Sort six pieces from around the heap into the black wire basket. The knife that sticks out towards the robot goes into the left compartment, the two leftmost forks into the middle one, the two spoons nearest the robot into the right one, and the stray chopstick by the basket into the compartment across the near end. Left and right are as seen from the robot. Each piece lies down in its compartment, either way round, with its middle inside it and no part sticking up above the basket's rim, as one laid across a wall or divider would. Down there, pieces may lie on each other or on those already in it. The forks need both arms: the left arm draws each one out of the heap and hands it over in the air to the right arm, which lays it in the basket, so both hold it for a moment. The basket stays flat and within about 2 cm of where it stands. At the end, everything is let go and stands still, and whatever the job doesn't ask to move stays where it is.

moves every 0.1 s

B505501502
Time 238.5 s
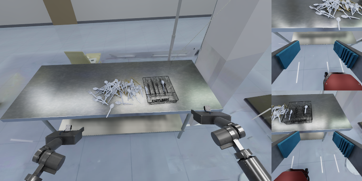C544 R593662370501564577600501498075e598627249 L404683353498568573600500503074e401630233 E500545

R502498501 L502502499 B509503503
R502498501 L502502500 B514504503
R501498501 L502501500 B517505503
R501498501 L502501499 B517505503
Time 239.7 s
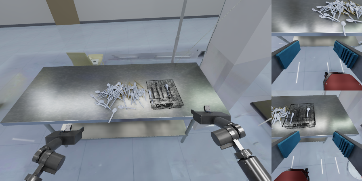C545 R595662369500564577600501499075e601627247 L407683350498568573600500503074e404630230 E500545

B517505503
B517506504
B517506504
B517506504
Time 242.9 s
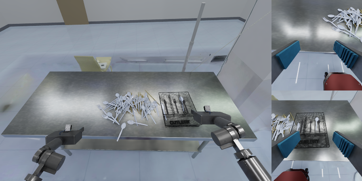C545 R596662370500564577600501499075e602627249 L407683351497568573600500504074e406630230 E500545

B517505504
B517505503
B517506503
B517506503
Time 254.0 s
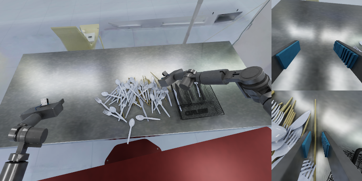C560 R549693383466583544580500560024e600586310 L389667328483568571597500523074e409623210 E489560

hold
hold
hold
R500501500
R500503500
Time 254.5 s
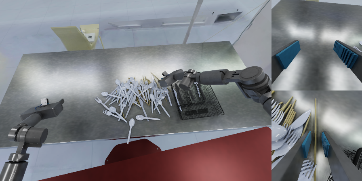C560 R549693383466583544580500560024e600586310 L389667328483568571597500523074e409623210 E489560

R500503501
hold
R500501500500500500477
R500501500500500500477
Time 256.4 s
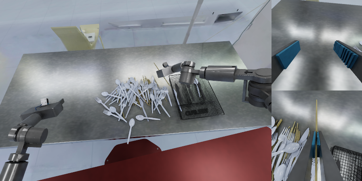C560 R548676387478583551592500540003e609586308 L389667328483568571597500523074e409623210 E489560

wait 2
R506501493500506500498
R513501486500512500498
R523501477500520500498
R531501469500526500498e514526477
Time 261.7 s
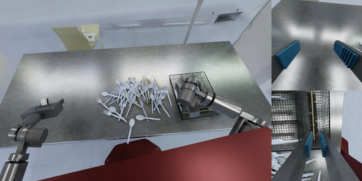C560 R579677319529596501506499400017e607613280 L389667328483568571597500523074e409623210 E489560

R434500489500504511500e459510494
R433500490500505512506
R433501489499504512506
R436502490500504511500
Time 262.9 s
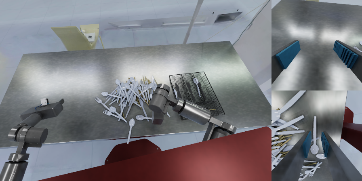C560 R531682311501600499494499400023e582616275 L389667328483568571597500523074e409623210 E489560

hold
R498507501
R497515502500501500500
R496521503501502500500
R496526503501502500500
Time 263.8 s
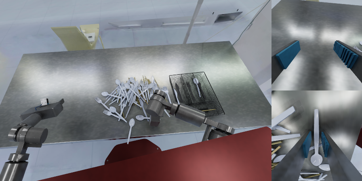C560 R529695312500600499491499400023e581616274 L389667328483568571597500523074e409623210 E489560

R500502500500500500478e503498507
R500501501500500500477
R500501500500500500492
R500501500500500500492
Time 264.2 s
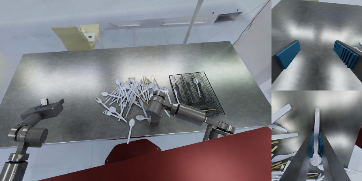C560 R529695312500600499491499400009e581615275 L389667328483568571597500523074e409623210 E489560

R500501500500500500492
hold
R500492501
R500483501
R501471500
R500462500
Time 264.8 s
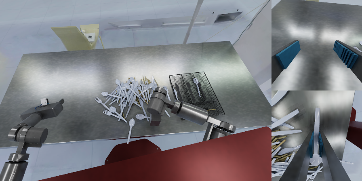C560 R529686311500600499492499400009e582615276 L389667328483568571597500523074e409623210 E489560

R500467501
R500474501
R500487500
R500498500
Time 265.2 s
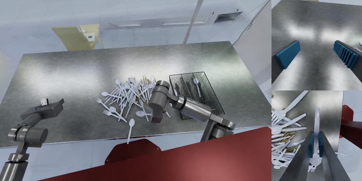C560 R530677312500600499491499400009e582614278 L389667328483568571597500523074e409623210 E489560

hold
hold
R509500506500495500492
R519500511500490500492
R533501520500484500492
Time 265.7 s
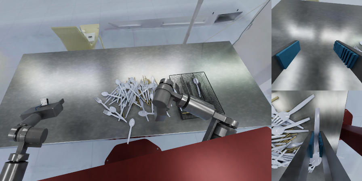C560 R535677315500600499504499400009e587614280 L389667328483568571597500523074e409623210 E489560

R543501526500478500492
R551501530500475499492
R554500532500473499492
R555500533500473500492
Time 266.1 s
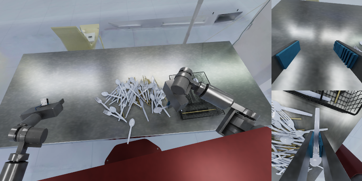C560 R556677328500600498544498410009e603609287 L389667328483568571597500523074e409623210 E489560

R555501533500473500492
R555500533500474500492e530487507
R555500533500474500492e526487506
R554500532500473500492
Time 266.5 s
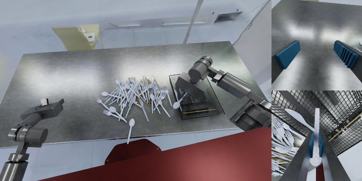C560 R580678342500600498578499437009e616603291 L389667328483568571597500523074e409623210 E489560

R554500532501473500492
R554500532501474500492
R553500532500474500492
R553500532500474500492
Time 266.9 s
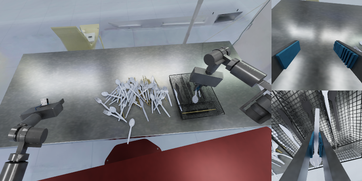C560 R603678356500600498597500476009e622595297 L389667328483568571597500523074e409624210 E489560

R551500532500475500492
R540507526500480500492
R530512518504487498492
R516509510503493499492 L500502500
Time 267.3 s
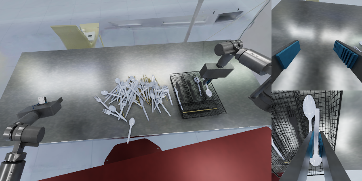C560 R612678367501600501600499503009e618586305 L383663329483568571597500523074e402625213 E489560

R506504502e516478515 L500502500
R502502503497499502492e510485514 L500502500
R505511503499499500492 Le496530510
R503513504498498501492 L500503501e495534512
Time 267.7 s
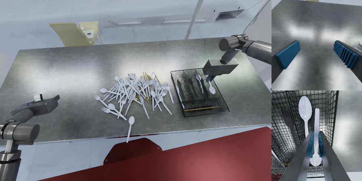C559 R614667368502600500600498505009e623569308 L383650330483569571597500523074e401619215 E489560

R503518502500499500492 L500503501e495533514
R502514503e508531497 L500502500e495533515
R502505501499499501492e508533496 L500502500e495533516
R501503502498498502492 L500502501e495532518
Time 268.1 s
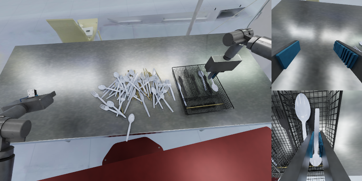C560 R615665366501600501600499506009e625573305 L384644328483569571597500523074e400623218 E489560

R501512501498499502492 L500502500e494531519
R502520501e502533500 L500502500e494531520
R501517501e500525500 L501502501e496522515
R500510502e500512501 L501502501e498513509
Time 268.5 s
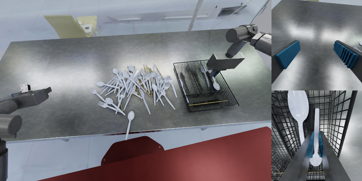C560 R618662369500600500600500507009e629572308 L387636329483568571597500524074e403623224 E489560

R500506501498499501514 L500502500
R500501501498499501512
R501500501499499501505
hold
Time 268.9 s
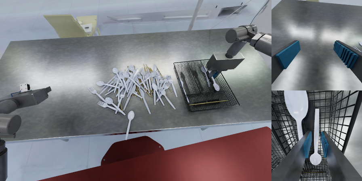C560 R618662369500600500600500507021e629572307 L387635329483568571597500524074e402623225 E489560

hold
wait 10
R500493500500500500500
R500485500
R497476498
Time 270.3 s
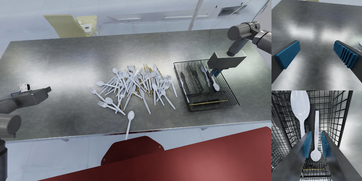C560 R617657369500600500600500507021e630572307 L387635329483568571597500524074e402623224 E489560

R494470496
R483474489500501500500
R471480482
R459490474500502500500e501518492
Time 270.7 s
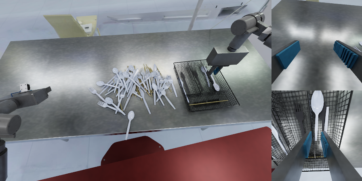C560 R608646363500600501600500504021e633572305 L387635329483568571597500524074e402623224 E489560

R449497469500503500500e493528493
R445503464499502500500
R445502465500502500500
R444501465500502500500
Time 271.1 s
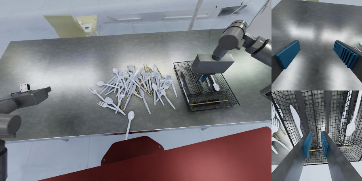C560 R584645348500600501600500499021e628581304 L387635329483568571597500524074e402623224 E489560

R444501465e469528503
R444501465500502500500e462531503
R443502465
R443501465500502500500
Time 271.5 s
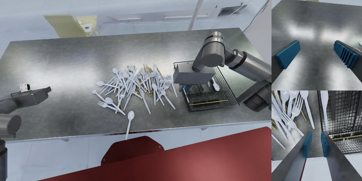C560 R560645333500600501600500495021e613590305 L387635329483568571597500524074e402623224 E489560

R443501465
R443501465500502500500e446520498
R443501465e442520493
R442501463499502500500
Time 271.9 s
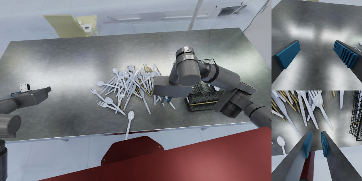C560 R535645317500600501600500491021e591596305 L387635329483568571597500524074e402623224 E489560

R443501464500503500500
R443501465500502500504
R443500465500502500500
R445501466e448499480
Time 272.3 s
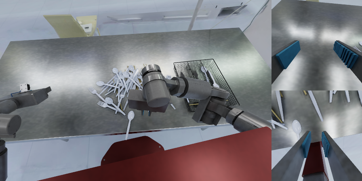C560 R511646302502600501599499486024e568597300 L387635329483568571597500524074e402623224 E489560

R447503467500502501500e452496478
R459507473
R471511481
R484512490500501500500
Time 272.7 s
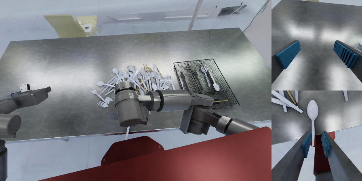C560 R495649292501600501599499484024e555595293 L387635329483568571597500524074e402623224 E489560

R494511496
R499507499e501498504
R500503499e501496505
hold
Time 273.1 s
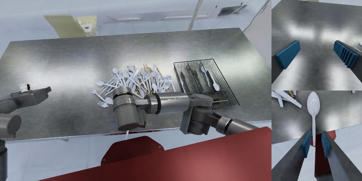C560 R495652290501600500599499484024e554595292 L387635329483568571597500524074e402623224 E489560

hold
hold
R498506504
R496513507499500500500
R497520506
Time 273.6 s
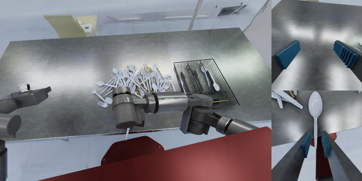C560 R493655292500600500599499483024e554595292 L387635329483568571597500524074e402623224 E489560

R498526505
R499522503
R500517500e502500502
R500510500e501497505
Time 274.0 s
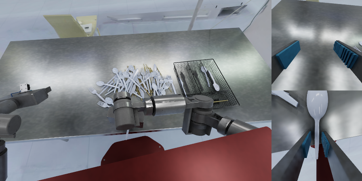C560 R493663293501600499599499484024e556596292 L387635329483568571597500524074e402623224 E489560

R501506499
R500502500499501500476
R500501500499500500476
R500501500500500500492
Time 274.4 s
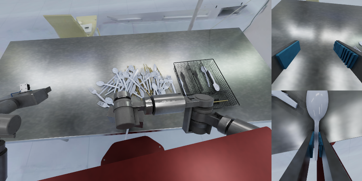C560 R493664293500600499599499483009e556596293 L387635329483568571597500524074e402623224 E489560

R500501500500500500492
R500501500500500500492
hold
R500492500
R500483500
R500471500
R500461500
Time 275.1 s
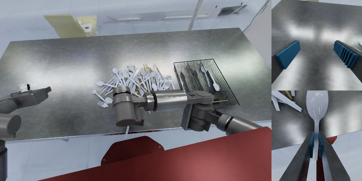C560 R493655293501600499598499483009e555593295 L387635329483568571597500524074e402623224 E489560

R500466501
R500473501
R500487500
R500498500
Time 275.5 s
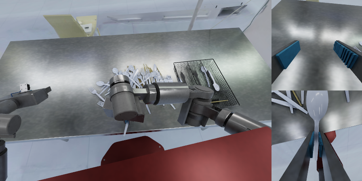C560 R493645294500600499599499483009e553589297 L387635329483568571597500524074e402623224 E489560

hold
hold
R510500505
R521500510500499500492
R537501519500498499492
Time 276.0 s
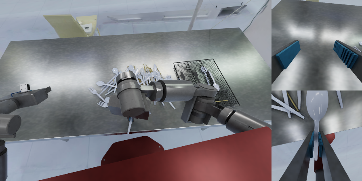C560 R499645298500600500599500484009e559591300 L387635329483568571597500524074e402623224 E489560

R549502525499497500492
R557502530499497500492
R561502532500498499492e552515505
R562502532500498500492e551515500
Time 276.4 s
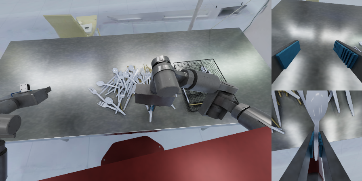C560 R523645310501600499599499490009e580595305 L387635329483568571597500524074e402623224 E489560

R562502531499498500492
R563501531500498499492
R562501531500497500492
R562501531499497500492
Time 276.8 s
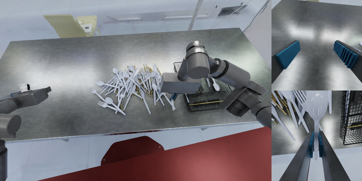C560 R550645324501600498600499495009e603595305 L387635329483568571597500524074e402623224 E489560

R562501531500498500492e542499490
R562501531500498500492e538499488
R562502530499498500492
R562501531500498500492
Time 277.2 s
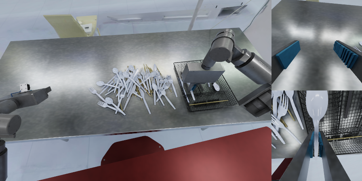C560 R577646338501600497600499500009e620593301 L387635329483568571597500524074e402623224 E489560

R563500531500498499492
R561500531499498500492
R561500531500498500492e515490498
R555504528500498500492e508493499
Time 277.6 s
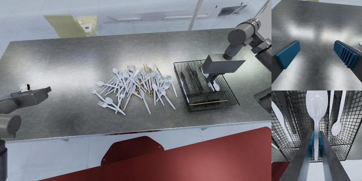C560 R603647351501600496600499505009e630587299 L387635329483568571597500524074e402623224 E489560

R548508524
R534516517500499500492
R521522511
R510524505
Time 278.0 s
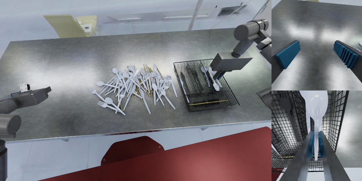C560 R616653359500600497600500506009e631586300 L387635329483568571597500524074e402623224 E489560

R502524501
R500517500
R500510500
R500505500500500500514
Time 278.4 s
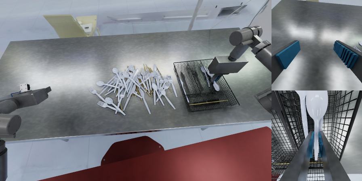C560 R616659359500600497600500506012e630587299 L387635329483568571597500524074e402623224 E489560

R500501499500500500512
R500500500500500500506e504496500
Re503496501
R501501499
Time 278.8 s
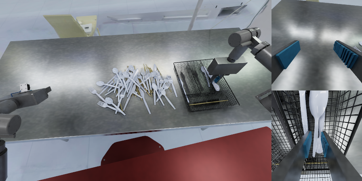C560 R616660358500600496600500506021e630587299 L387635329483568571597500524074e402623224 E489560

hold
hold
hold
hold
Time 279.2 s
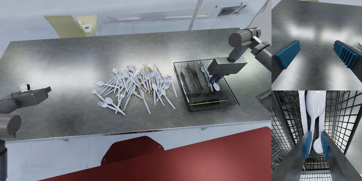C560 R616660358500600496600500506021e630587299 L387635329483568571597500524074e402623224 E489560

R500493500
R500485500
R495478499
R489472497500499500500
